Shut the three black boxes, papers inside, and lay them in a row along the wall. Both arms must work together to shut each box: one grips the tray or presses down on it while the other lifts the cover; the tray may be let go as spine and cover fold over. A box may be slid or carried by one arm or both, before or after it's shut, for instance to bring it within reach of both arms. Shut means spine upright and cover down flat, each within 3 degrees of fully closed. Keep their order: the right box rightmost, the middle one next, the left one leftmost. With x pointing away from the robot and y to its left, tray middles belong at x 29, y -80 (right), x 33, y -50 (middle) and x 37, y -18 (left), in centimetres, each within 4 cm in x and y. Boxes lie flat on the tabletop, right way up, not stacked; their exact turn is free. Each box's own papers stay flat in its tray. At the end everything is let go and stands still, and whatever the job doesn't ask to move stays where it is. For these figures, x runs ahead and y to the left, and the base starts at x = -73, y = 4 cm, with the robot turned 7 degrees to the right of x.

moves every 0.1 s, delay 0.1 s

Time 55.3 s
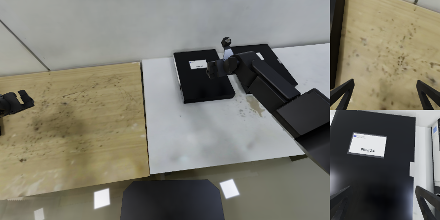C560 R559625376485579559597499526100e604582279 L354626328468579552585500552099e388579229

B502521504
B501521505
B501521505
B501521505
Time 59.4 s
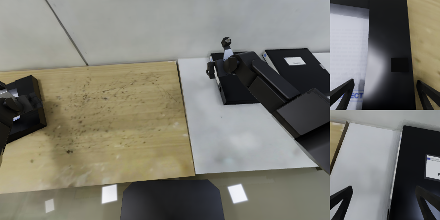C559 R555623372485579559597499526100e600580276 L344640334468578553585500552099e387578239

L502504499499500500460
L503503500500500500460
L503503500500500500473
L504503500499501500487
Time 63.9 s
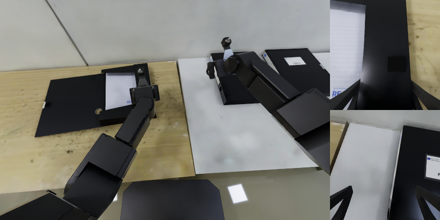C559 R555623372485579559597499526100e600580276 L474640351488579560598502518072e445604256

L533504506500503499490
L527505505500502500490
L523506504499502500490
L511506501498501500521e502496509
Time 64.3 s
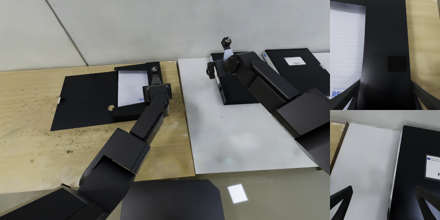C559 R555623372485579559597499526100e600580276 L487640354491578562599500514072e453603259

L502506499498500500521e496497506
L496504499499501501516
L490504501
L490503501
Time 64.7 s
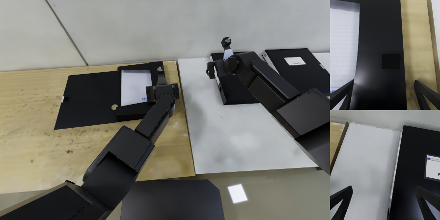C559 R555623372485579559597499526100e600580276 L492641354493579562599500512091e454603261

L491503501
L493502501
L497490499
L498478497
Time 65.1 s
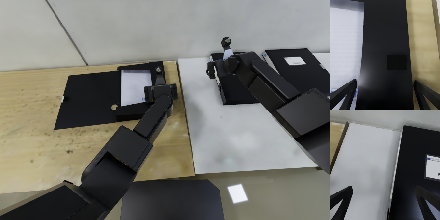C559 R555623372485579559597499526100e600580276 L490642354492579560599500513091e453603261

L499465497502500500507
L501459497503500499507
R488500496 L496462492505501498506
R477500491500501500500 L490465488507502498500e476501493
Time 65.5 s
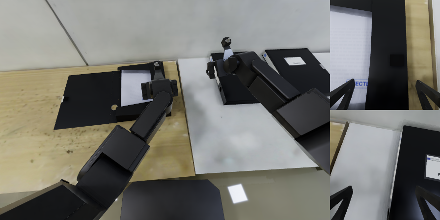C559 R555623372485579559597499525100e599581276 L489631351492580559599500513098e450602261

R464500487501501501500 L480476481507501498500e469505482
R453502484 L477490474506502497500
R452502483500498502500 L477497471505502495500
R457500485500500501500 L475495472506502495500
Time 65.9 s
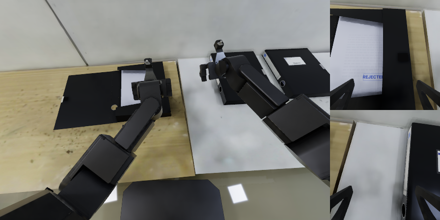C559 R545624368487579560598499521100e594585275 L482624344495575566599496511099e440604255

R459500486 L471492475507500495500
R456500485500499501500 L472492475507500496500
R457501484500500501500 L473494474506501496500
R457501484 L473493474506501496500
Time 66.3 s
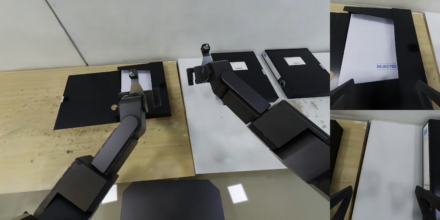C559 R532624363490579561598499518100e586589275 L472623335501569572599490508099e429606241

R457501483500500501500 L470493474506500496500
R459501484e470513496 L472493474506500496500
R457501484500500502500e469513496 L471493474506500497500
R458502483 L472493474506501496500
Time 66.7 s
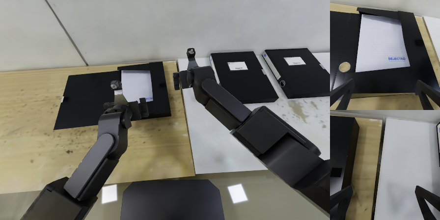C559 R519624357491579561599498516100e577593275 L462622325506563577599485505099e419604226

R461500485500500501500 L471493474506501497500
R461500485500500500500 L470493474506500497500
R473501489 L481495484504500498500
R475503489499500501500 L483495485503500499500
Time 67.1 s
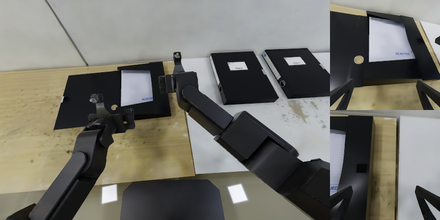C559 R505623352491578562599500515100e567596274 L453621315510557582598479502099e410599211

R480504491 L485493486504500498500e491490475
R474505489 L479495483504499499500e489487472
R482506492 L488499488
R488507493498501499500 L490497492501500500500
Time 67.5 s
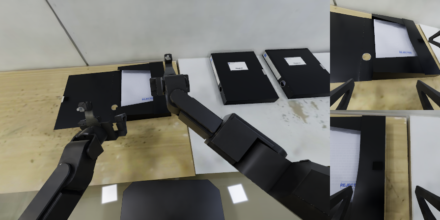C559 R498623349490578562599501514100e561597274 L448620310512553584597477501099e406595203

R491506494 L491494493502501499500
R485506493 L488494492503500499500
R487505494 L490498491
R490506495 L493498492
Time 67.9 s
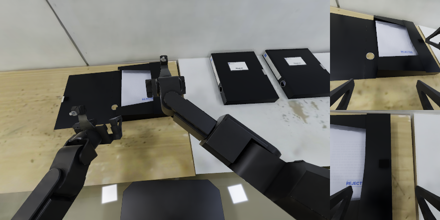C559 R494623347491578562599501513100e557597273 L445619308513550585597476499099e403592199

R491506495 L493496494502500499500
R490505494 L492496494
R490505495e494497505 L491498493
R493505496e496496505 L495497496
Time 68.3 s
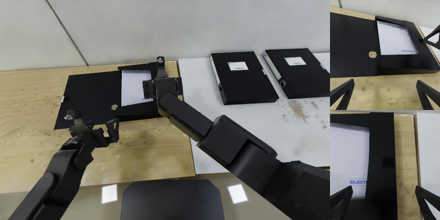C559 R492623346492578562599501512100e556597273 L442619306514549586597475499099e402590196

R496504499 L498496498
R500500503 L499496499
R500500503 L499496499
R500500503 L499497499
R500500503 L499497499
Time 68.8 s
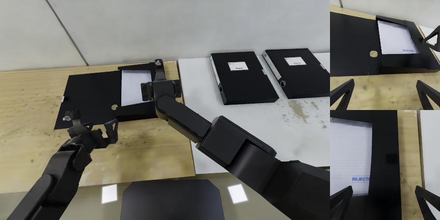C559 R491625345491579561599501513100e555597274 L442619305514549586597475499099e401589196

L499498499
hold
hold
hold
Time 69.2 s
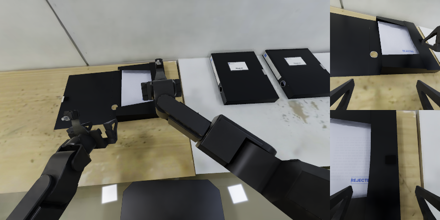C559 R491625345492579561599500513100e555596274 L442618305513549586597475499099e401589195

hold
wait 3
R499508507 L503500500502501498500
R498517514 L506501501504501497500
R499525516 L506504500503500497500
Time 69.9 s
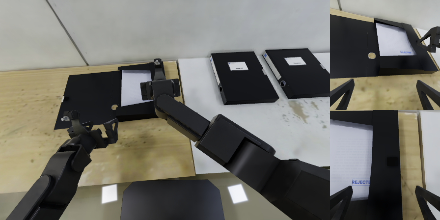C559 R489626347491578562599500514100e554596275 L443617305516546588596473497099e401589195

R502526518 L508506500503500496500
R504528513 L510508500502500495500
R504528507 L510510500502500495500
R505526502 L510508500503500495500
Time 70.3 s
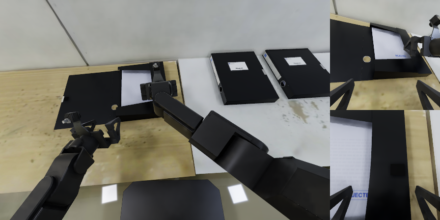C559 R488635353491578562599500514100e550595276 L445616306519539590595469494099e403590194

R504523500e499498502 L510509500502500495500
R503514499e501497504 L511509499502500495500
R504506500 L512509499502500495500
R505502500500500499460 L513510499501500494500
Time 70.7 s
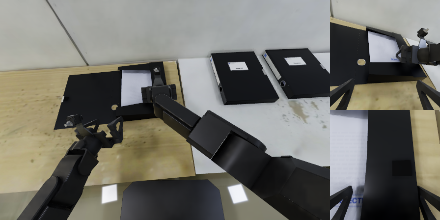C559 R488641353491579561599501513100e549595276 L448616307521531593593464491099e405591193

R505503500500501499460 L513510499502501494500
R514500502500501500473 L512510500502501495500
R523498504499500501487 L511511501501500496500
R535496507500501503487e533499502 L511510502502500495500
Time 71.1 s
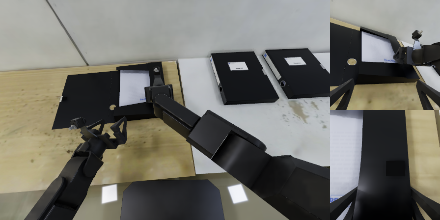C559 R488641353491579561599501514072e550594277 L451618307523525594591459489099e407593193

R543496510500502503487 L512510502503501495500
R546496512501501501490 L508512505503501496500
R540496511501501503490 L506512508502501495500
R540496510501502504490 L501512509501500497500
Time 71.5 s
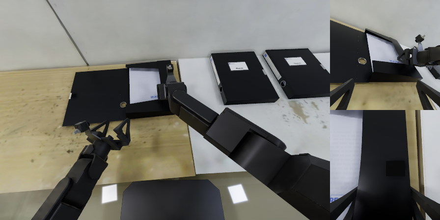C559 R501641357488579560599504514072e562594277 L454620307526519595588454485099e409594194

R543495510500502504490 L498512509
R542495510500501504490 L497511508
R539495509501501504490 L497509508
R527496506501502503490 L498506506
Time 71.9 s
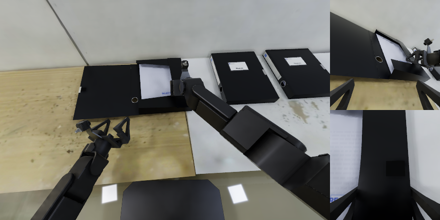C559 R515640361484579559599509514072e572593276 L452623310526517595587453485099e409595196

R525497505501502503490 L498506505
R520497503500501505490 L499505504
R523497504500501504490 L498505505
R524498504501502502490 L499504505
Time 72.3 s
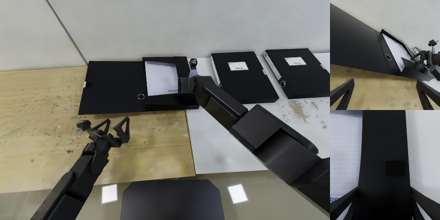C559 R522640363481579559598513514072e577592275 L452624311527518595587452485099e409595197

R516498502e508503492 L499503504
R511498501500501502490 L499503504
R511498501500501503490 L498503504
R511498501 L498503504
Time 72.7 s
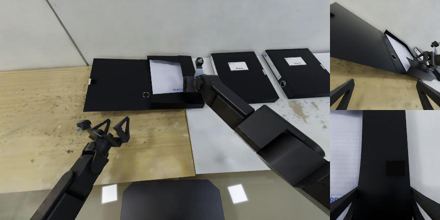C559 R526640364480578559598515513072e580592274 L452625311527518595586452485099e409595197

R515498502501501502490 L498503504
R517498502 L498503504
R517498503500502502490 L498503504
R512498502 L498502504
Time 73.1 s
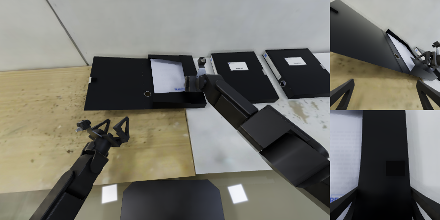C559 R528640364478578559598518513072e582592274 L451625311527518595586452485099e408595198

R508498501 L499502504
R507499500 L499502504
R507498501 L499502503
R507498501
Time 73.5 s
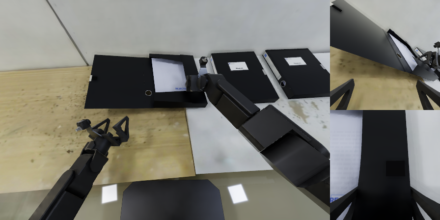C559 R529639365477578558597519513072e583592273 L451625312526518595587452485099e408595198

R507498501
R506499500
R504499500
hold
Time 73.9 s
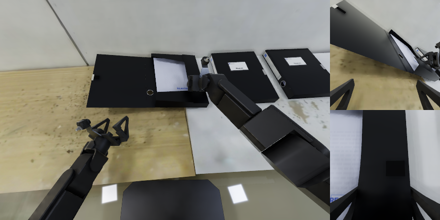C559 R531640365478578559598518512072e583592273 L450626312526518595587453485099e408595199

hold
hold
L498502514
L496504528
L495503538501499500500
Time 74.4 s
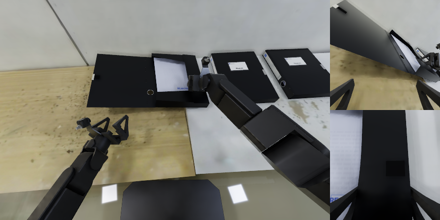C559 R531640365478578559598519512072e583592273 L449626316526518595587452485099e408596201

L498503536501499499500
L504494524501499499500
L510483516
R499500501501500498490 L517472507503501499493
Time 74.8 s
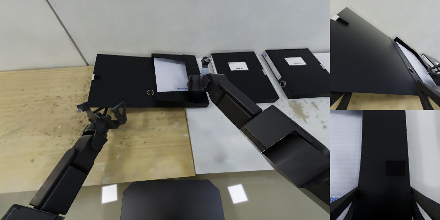C559 R531639365478578559598519512072e583592273 L446625329524517596588454486099e408598212

R499501500501500497490 L520464504505502500493
R497503499501499494490 L523462503505502503483
R495505499501499492490 L526463503505502504487
R492506499500499492490 L531464503505503506479
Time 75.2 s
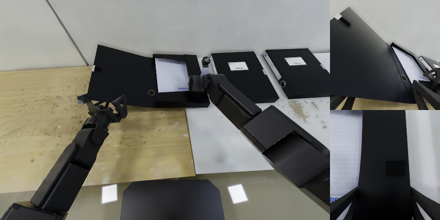C559 R533640365483578560598514511072e583592273 L450615331523516596589458485082e410599214

R493506500500499491490 L534465503505503509487
R491505500500498492490 L537467504505504509483
R490505501500498494490 L540470504504504508490
R492505501500499496490 L540475504503503509488e523511518
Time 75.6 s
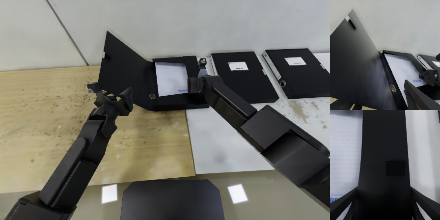C559 R533641364490579561599503512072e582591274 L460605333523517596594473482057e413601219

R493504501500500497490 L543478502504504509495e525511517
R494504500500500498514 L543484501503503507494
R494504500499499499509 L541489502502501509500
R493502500499499499527 L539493502501501509500
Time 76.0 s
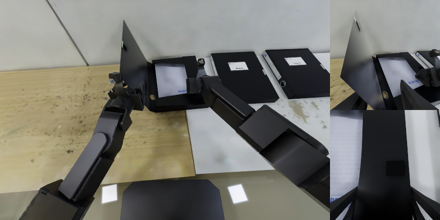C559 R532641365492578562599501512077e581591275 L473600335522518596597489480046e420605226

R495499501499500499519 L540496502500502509500
R496486499500500499512 L534501502499501509500
R498474497 L533505502498501508500
R503468496 L531507502499501508500
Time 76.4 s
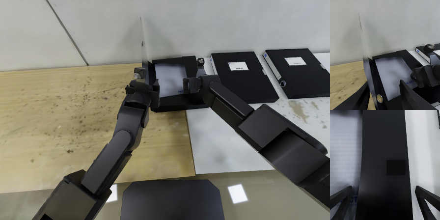C559 R531639364493580560599501511100e582591275 L485599337520522596598504479045e428607234

R516470496 L529507502499501508500
R532481494 L527512502498503509500
R535489492 L528516503498505508500
R535494490 L527520505498507509513
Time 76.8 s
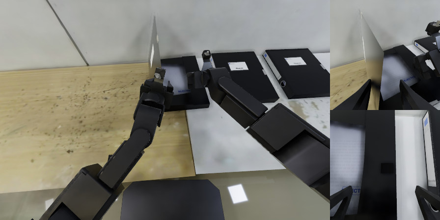C559 R537629363492578562599500513100e589589274 L494602338519526595596515477045e434607239

R535498487 L530522505497509510513
R535497487 L528524507496509510522
R535495489 L526526508496509509516
R535495489e522497480 L521528508496509507523
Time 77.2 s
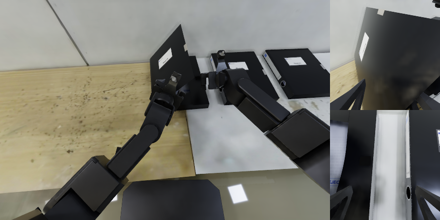C559 R549627359492578562599500513100e599587268 L504611341526534591590527464067e435606246

R535495489e521496480 L517530507496509505515
R535496488 L514529504496508504515
R536495489 L511528501496507503508
R536495489 L511524494497505502500
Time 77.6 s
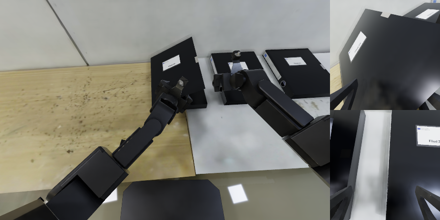C559 R562625356492579561599501513100e607585261 L510622344535540585583530452090e435605251

R535495489 L510522488498503501500
R523498492 L509515476
R511500496 L507510467
R501501498 L503497463499499498500
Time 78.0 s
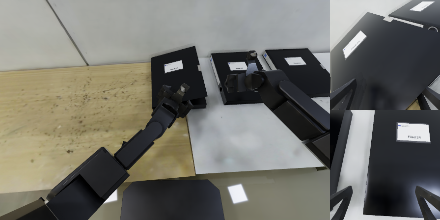C559 R572623353493579561599500512100e614581257 L511629340536542583581530449092e435605250

R500502498 L495481468500497495500
R501502498 L489471474501495494506e494506467
R501501499 L489471473501494493506e496506466
L488472473500492491505
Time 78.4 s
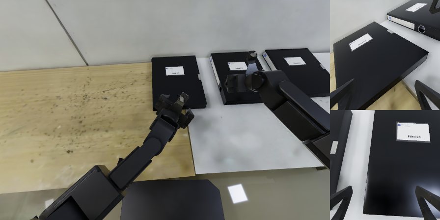C559 R572623353493579561599500512100e614582257 L509624328534542584584526453095e434607239

L489473474500493492500
L491480485501495495500
L491483487500494494500
L490484487500492493500
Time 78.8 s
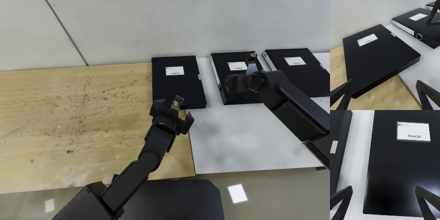C559 R572623353493579561599500512100e614582256 L506617321530540586590517460098e433609229

L492483484500492492500
L497488488499495494500
L498486493500495494500
L497487494500495495500
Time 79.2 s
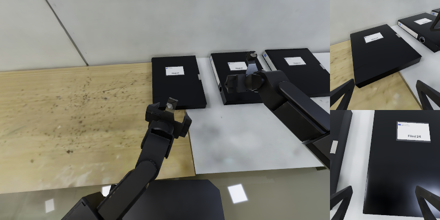C559 R572623353493579561599500512100e614582256 L502614316526539588594510468098e434609223

L498490492500495495500
L498490493500495495500
L498490493500495495500
L497489494500496496500
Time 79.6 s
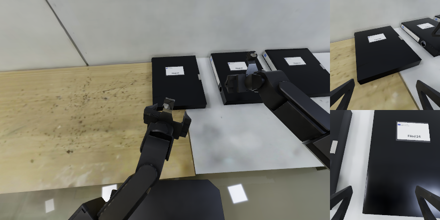C559 R572623353493579561599500512100e614581256 L501611314523539589596505473098e436610220

L497491493500496496500
L498492496501496497500
L500495497500498498500
L501495499
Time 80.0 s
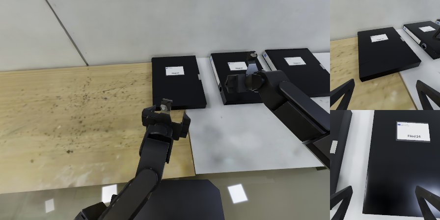C559 R572623353493579561599500512100e614581256 L500610313521538590597502477098e438610217

L500495499
L500495499
L500495500
L500497499
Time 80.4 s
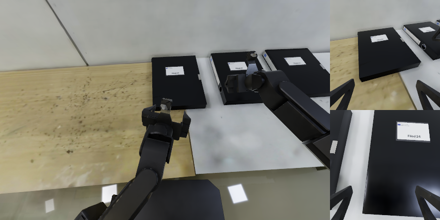C559 R572623353493579561599500512100e614581256 L500609313521538590597501477098e438610217

hold
hold
hold
hold
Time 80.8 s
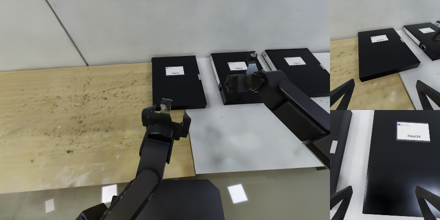C559 R572623353493579561599500512100e614581256 L500609312520538590597501478098e439610216

hold
hold
hold
hold
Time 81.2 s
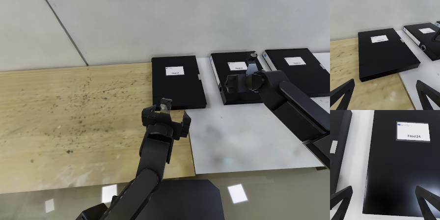C559 R572623353493579561599500512100e614581256 L500609312520538590597501478098e439610216

hold
hold
hold
hold
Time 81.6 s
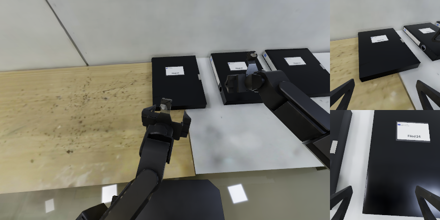C559 R572623353493579561599500512100e614581256 L500609312520538590597501478098e439610216

hold
hold
hold
hold
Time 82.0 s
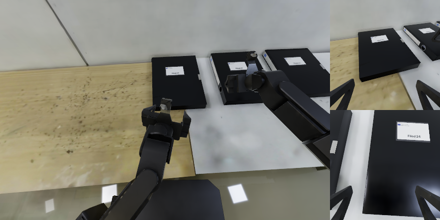C559 R572623353493579561599500512100e614581256 L500609312520538590597501478098e439610216

done
